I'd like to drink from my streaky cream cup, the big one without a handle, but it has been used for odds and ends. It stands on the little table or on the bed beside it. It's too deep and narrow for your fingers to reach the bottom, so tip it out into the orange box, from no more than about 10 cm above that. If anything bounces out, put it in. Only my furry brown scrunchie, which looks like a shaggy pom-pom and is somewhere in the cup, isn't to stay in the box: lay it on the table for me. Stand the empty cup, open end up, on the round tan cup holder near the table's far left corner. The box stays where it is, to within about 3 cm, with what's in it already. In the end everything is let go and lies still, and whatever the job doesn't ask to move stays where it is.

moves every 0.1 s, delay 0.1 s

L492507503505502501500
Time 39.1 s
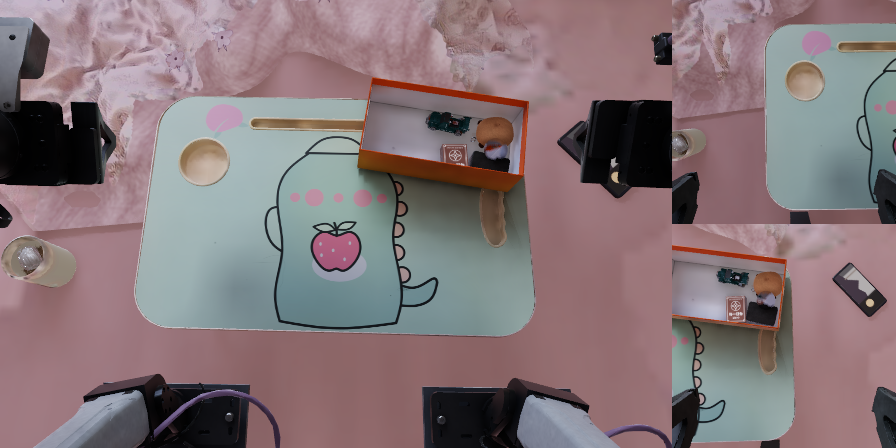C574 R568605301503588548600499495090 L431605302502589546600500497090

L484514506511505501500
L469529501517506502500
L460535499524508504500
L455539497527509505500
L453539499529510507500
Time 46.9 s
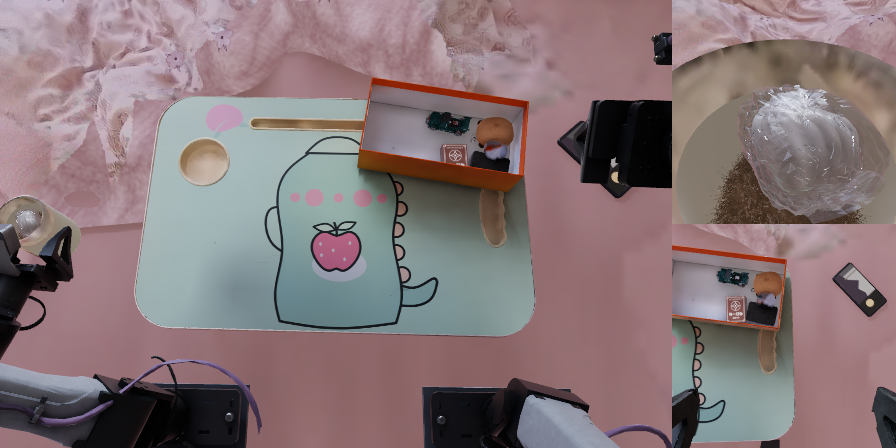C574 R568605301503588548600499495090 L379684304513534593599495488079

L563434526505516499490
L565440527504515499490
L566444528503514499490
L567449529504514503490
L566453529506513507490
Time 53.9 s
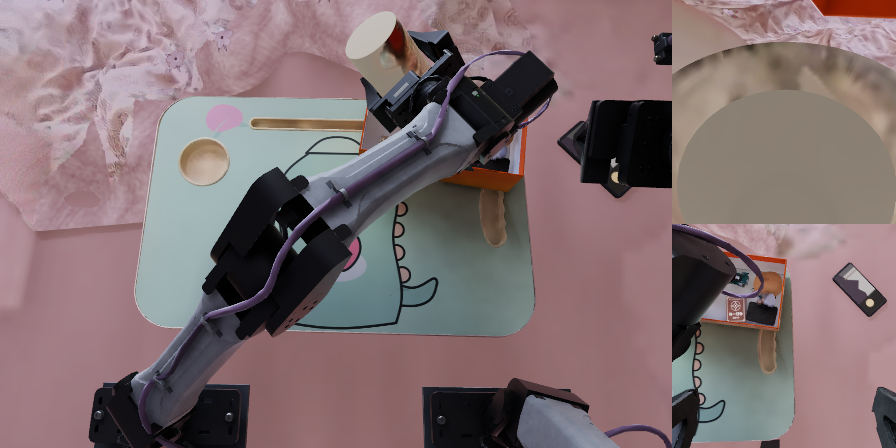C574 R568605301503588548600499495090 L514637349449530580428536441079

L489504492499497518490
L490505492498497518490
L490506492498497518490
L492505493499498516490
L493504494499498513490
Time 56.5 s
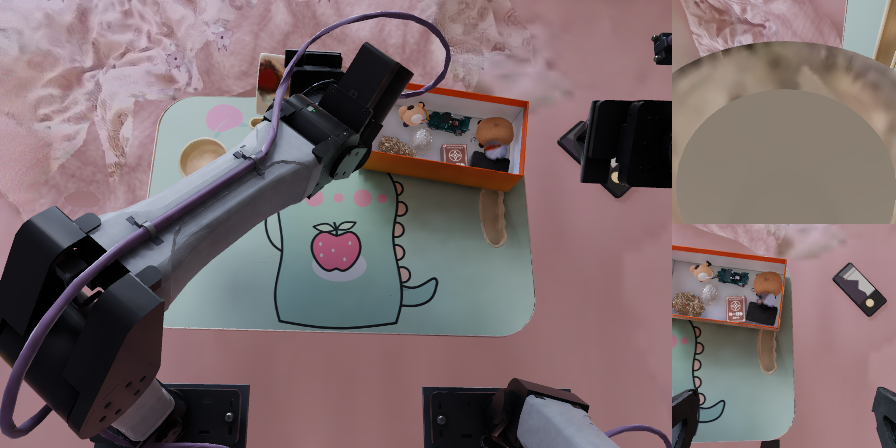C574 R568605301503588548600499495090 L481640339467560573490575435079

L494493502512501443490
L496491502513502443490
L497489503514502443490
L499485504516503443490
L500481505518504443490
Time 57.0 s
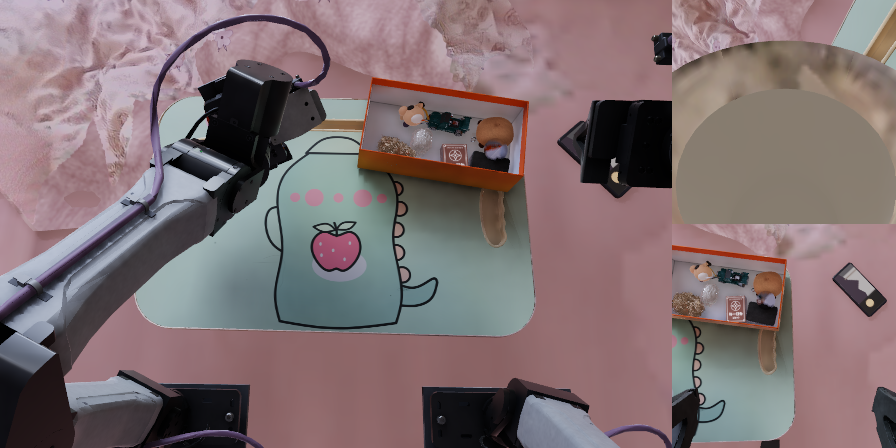C574 R568605301503588548600499495090 L466647334490567574540570441079

L500478505520505443490
L499475505522506444490
L499472506524506445490
L499471506525507449490
L499470506526508453490
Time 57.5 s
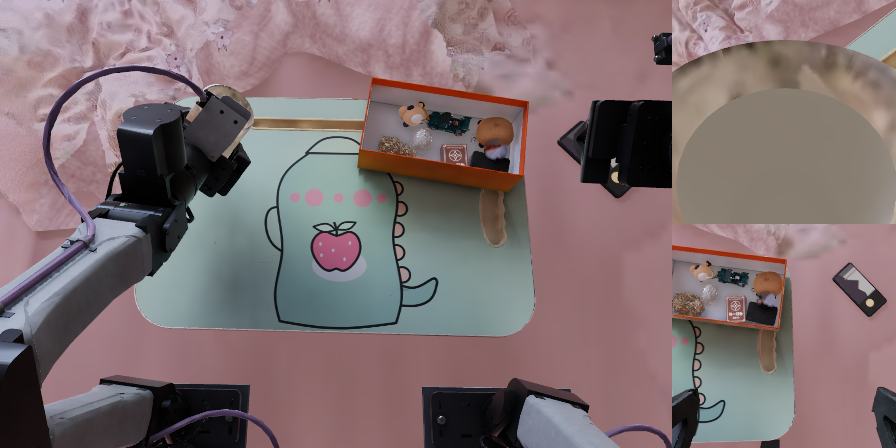C574 R568605301503588548600499495090 L451656331512560579581541457079

L501475506525509459490
L503480503523510465490
L508481501522511472490
L510479500523512477490
L511482500522512484490
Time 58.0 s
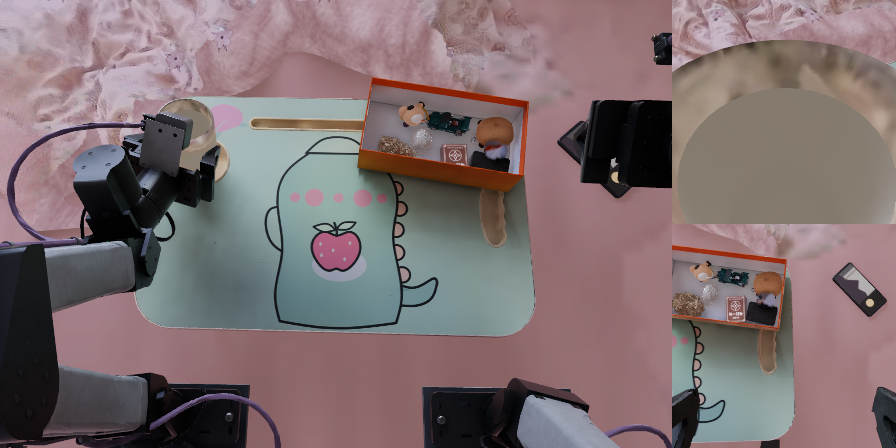C574 R568605301503588548600499495090 L442664331523546586595507471079

L510487499520512489490
L512488499518513494490
L513495495513512496490
L515498492509512497490
L516501490506512497490
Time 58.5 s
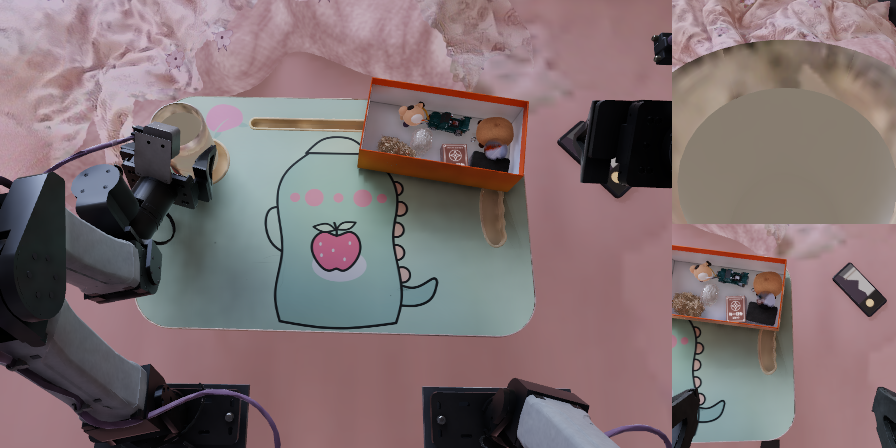C574 R568605301503588548600499495090 L440668333526532591596501472079

L516503489503511497490
L516504488502511498490
L515504487501511498490
L515504487500511498490
L515504487500511498490
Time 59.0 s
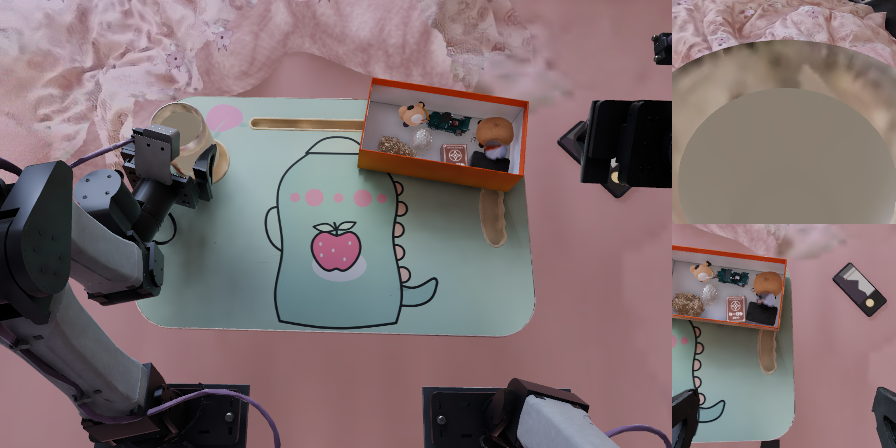C574 R568605301503588548600499495090 L440668333527530592596501471079

L515504487500511498490
L515504487499511498490
L515504487499510499490
L516504487499510499490
L515504488499510499490
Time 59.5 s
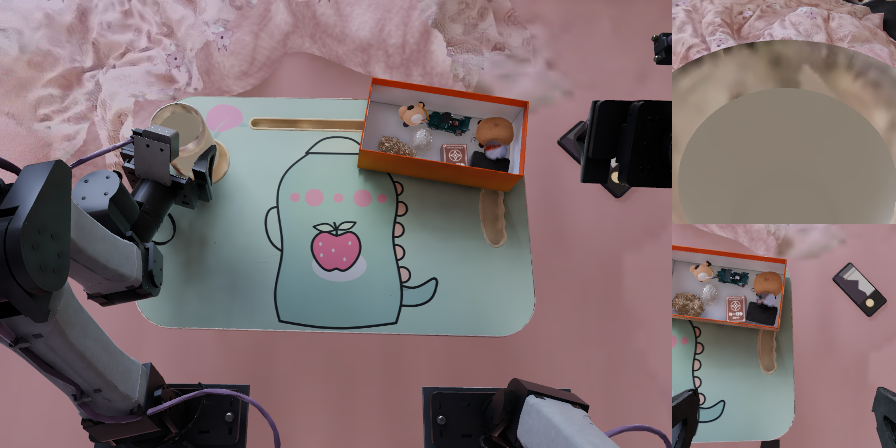C574 R568605301503588548600499495090 L440668333528529591595501470079

L514504490499509498490
L513504492499508498490
L511504494498506498490
L509504496498504498490
L505504497498502498490
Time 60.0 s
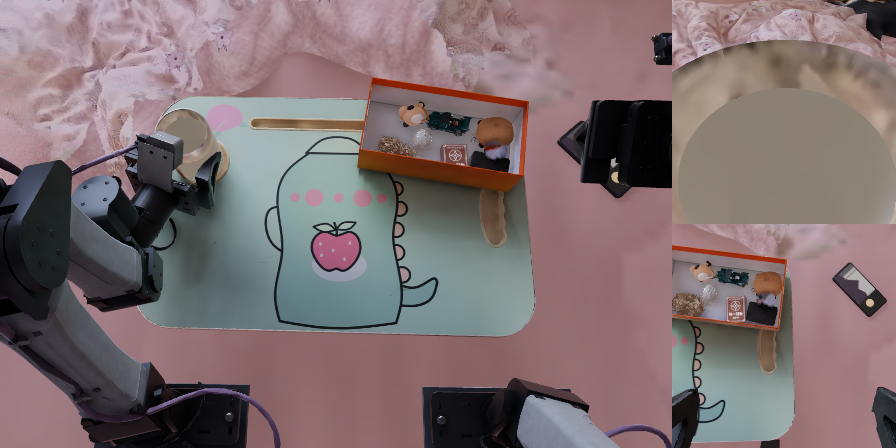C574 R568605301503588548600499495090 L442668331535528590593501464079

L502504498
L501504499
L500503499
L500503499
L500503499
L500503499
L500503499
L500503499
L500503499
L500503499
L500503499
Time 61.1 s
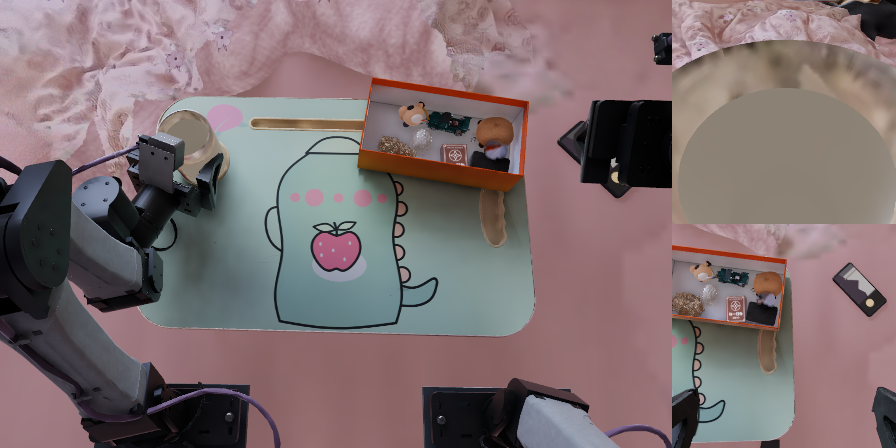C574 R568605301503588548600499495090 L443668330536528589593500463079

L500503499498500500514
L500503499498500500512
L500502500499500500511
L498489506505500502500
L498482510509500502500
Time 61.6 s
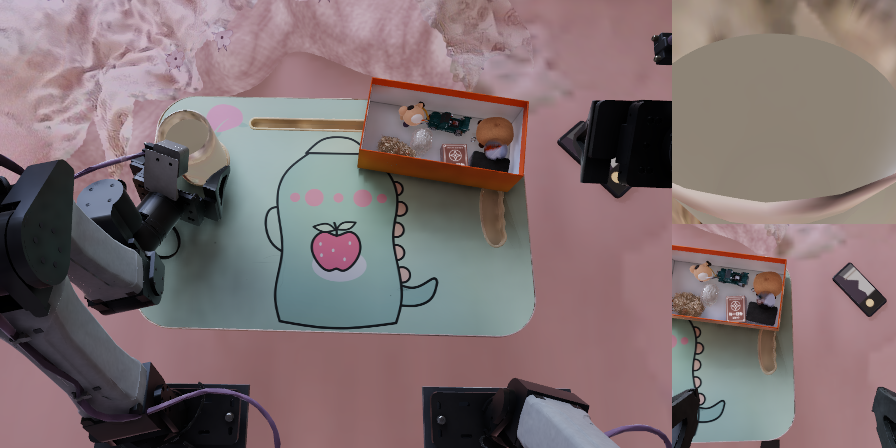C574 R568605301503588548600499495090 L443674327536535586593495463089

L498481510509500502500
L497479505507500502500
L497479499505501501500
L495475490503501500500
L494475481500501500500
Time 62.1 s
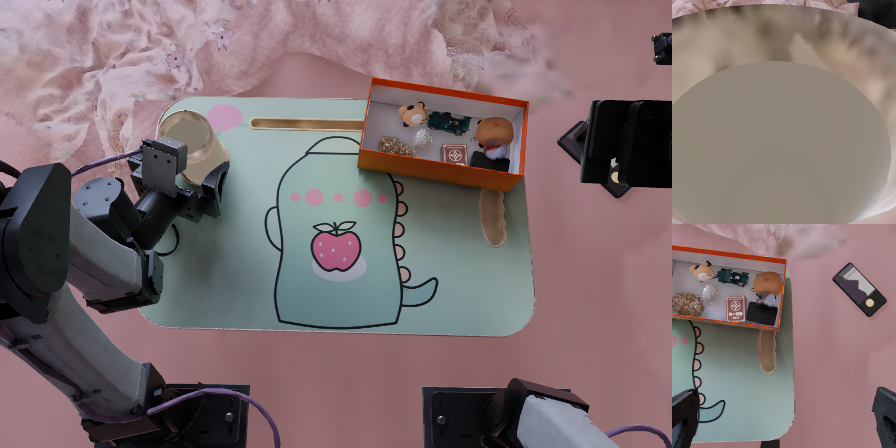C574 R568605301503588548600499495090 L444670328537532587592497462089

R493506506499503502492 L491475477
R485512512497505504492 L490475477497500500500
R470525522492506507488 L492483480494500501500
R459536530488508509492 L494491482492500501500
R454543534485509509488 L496499483489500501500
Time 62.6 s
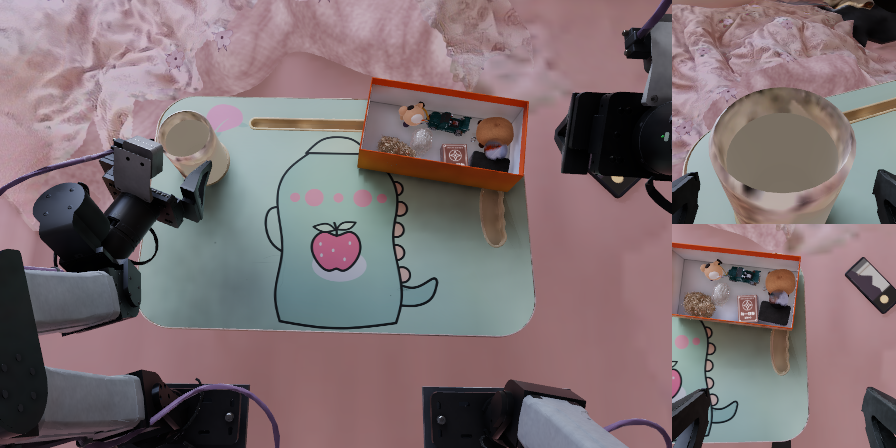C574 R560610306498591542600504495075 L441655322537530588592499462089

R453543534484510508491 L496501484488500501500
R455541532484511505487 L495497486489499502500
R455537532485510504491 L494492489491499503500
R456535531486510501500 L493490490491499503500
R456537529485510500500 L492490490491499503500
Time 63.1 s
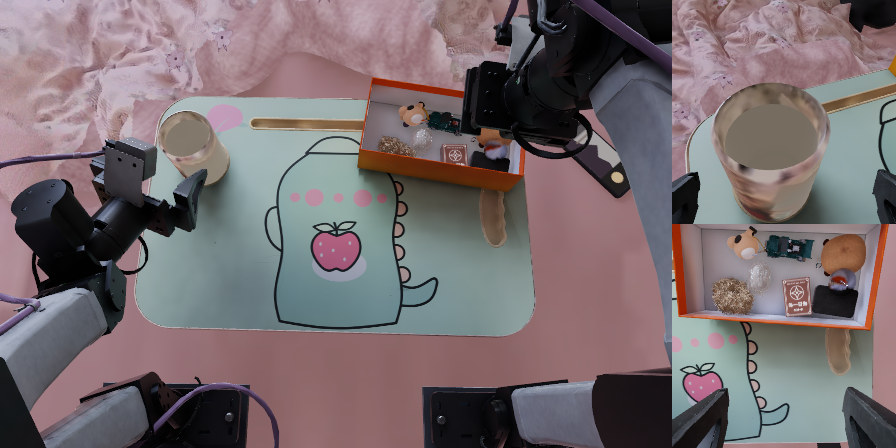C574 R541628318494598520599509488059 L440652317537538585592497461089

R457541528485509497500 L492490489490499503500
R459545527485508496500 L493489488490499503500
R469546519487506495500 L493485488490499504500
R477545512489505495500 L492480489490499505500
R489535502492504495500 L491476494494498505500
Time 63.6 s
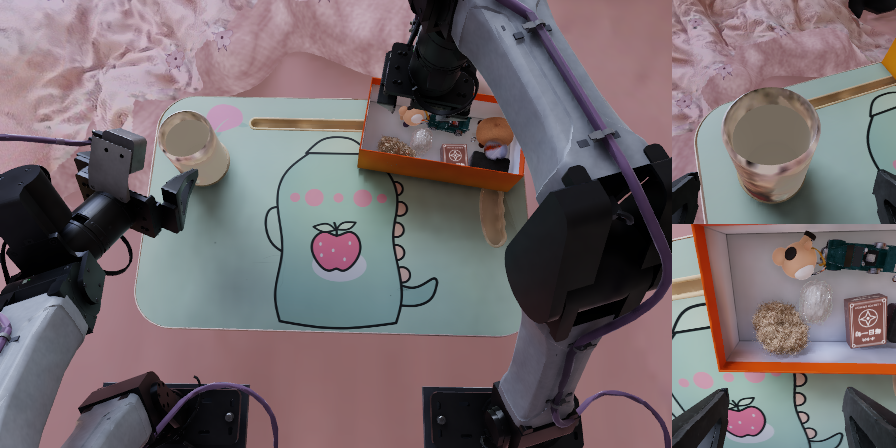C574 R524646332496600505598505481058 L439646315536547581592496461089

R495525500495503496500 L490475497496498505500
R499513499498502497500 L492486497497497504500
R500508498498501498500 L492493497498497503500
R501508496497501497500 L493497497499497503500
R501507495497501497500 L493496499500498503500
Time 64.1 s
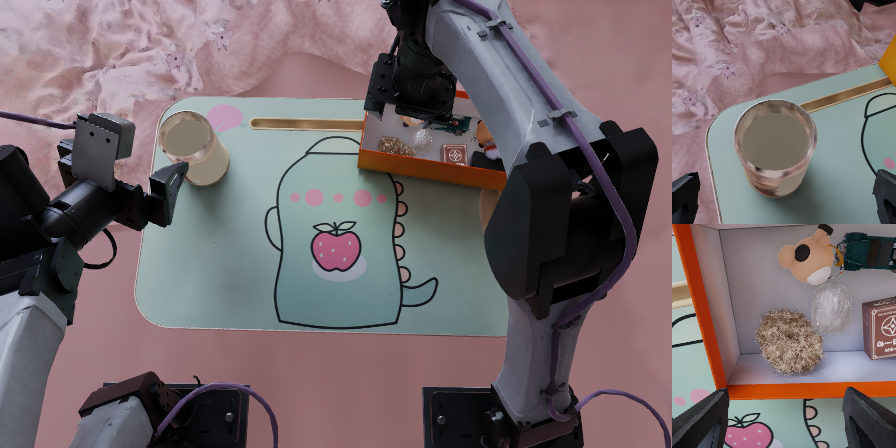C574 R521653333498600501598502478058 L439640314535551578592497461089

R501507495497500497500 L493494500501498503500
R501507495497500497500 L493493500502498503500
R501507495497500498500 L494493501502498503500
R501506495497500498500 L495493502502498502500
R501504496 L497496502
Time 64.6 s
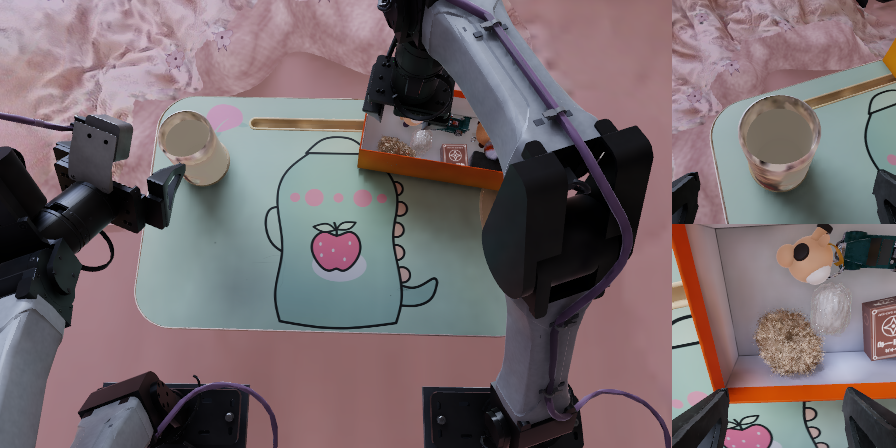C574 R521654333499600500598501478058 L437639314533551579592499462089

R501501497
R501500497
hold
hold
hold
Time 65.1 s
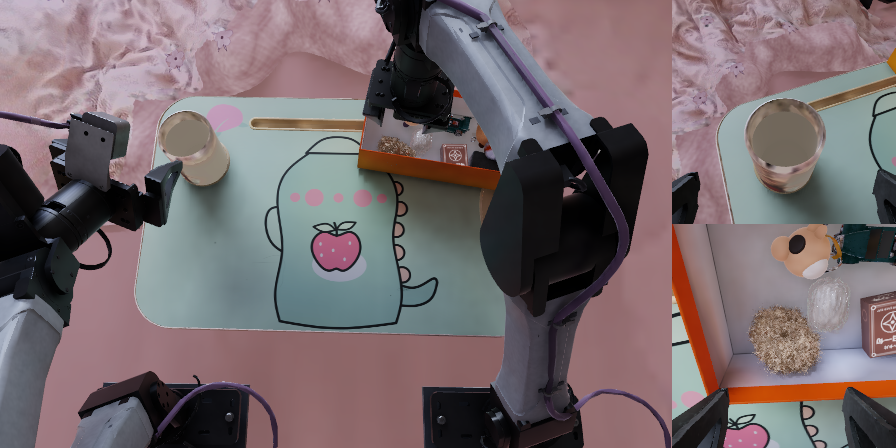C574 R522655332501600498598499478058 L437638314532551580593500463089

hold
R500514499
R499528497500499501500
R498535498
R496523505504498502500
R493517512507498503500
R493515513507498503500
